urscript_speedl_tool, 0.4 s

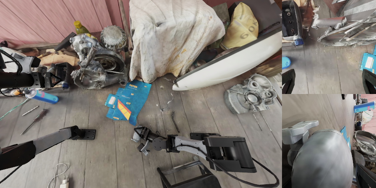R -32 672 -27, -87 40 31, -30 -90 32, 71. L -474 409 227, 2 87 48, 100 -1 -1, 98. Camera 713, -2 94 34, 100 2 0

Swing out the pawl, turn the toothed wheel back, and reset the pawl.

speedl(in_tool([-0.011, -0.028, -0.087, 0.00, -0.01, 0.01]), a=5) # right
rq_move(47) # right
speedl(in_tool([0.000, 0.000, 0.000, 0.00, 0.00, 0.00]), a=5) # left
rq_move(0) # left
